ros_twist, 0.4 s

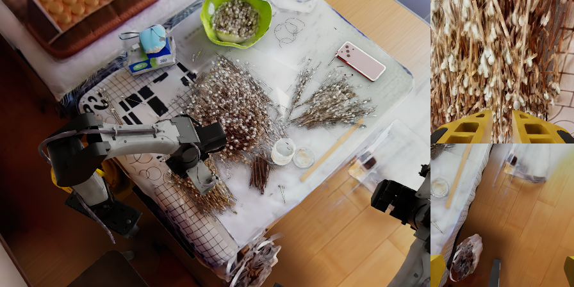R 274 -353 309, 43 1 -90, 0 -100 -1, 94. L 203 140 52, -1 1 -100, -92 38 2, 14. Camera -59 -77 1088, 33 17 -93, 45 -89 0

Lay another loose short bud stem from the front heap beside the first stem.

right_twist: {linear: {x: 0.000, y: 0.000, z: 0.000}, angular: {x: 0.00, y: 0.00, z: 0.00}}
right_gripper: {position: 0.094}
left_twist: {linear: {x: 0.001, y: -0.001, z: -0.009}, angular: {x: -0.01, y: 0.00, z: 0.00}}
left_gripper: {position: 0.016}
